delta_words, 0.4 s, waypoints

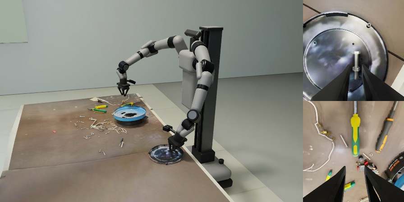R -224 716 2117, -2 100 0, 64 1 -77, 33. L 119 802 1394, -31 91 29, 71 1 71, 23. Camera 825, 0 34 94, 100 0 0

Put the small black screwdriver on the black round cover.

R open 2 L left 28 up 58 away 17 tipnear 5 cw 9 tipright 2 open 1
